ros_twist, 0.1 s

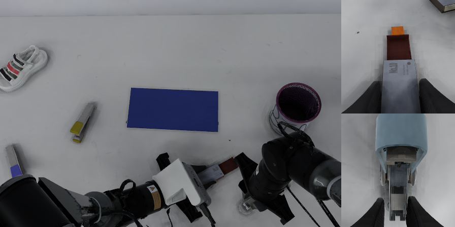R 219 -153 39, -5 8 -100, -83 -56 0, 17. L 271 -62 13, 42 -78 -47, -88 -47 0, 30. Camera 1 8 868, 44 0 -90, -1 -100 0

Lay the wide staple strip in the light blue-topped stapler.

right_twist: {linear: {x: -0.024, y: 0.012, z: 0.053}, angular: {x: -0.02, y: 0.03, z: 0.01}}
right_gripper: {position: 0.017}
left_twist: {linear: {x: 0.000, y: 0.000, z: 0.000}, angular: {x: 0.00, y: 0.00, z: 0.00}}
left_gripper: {position: 0.024}
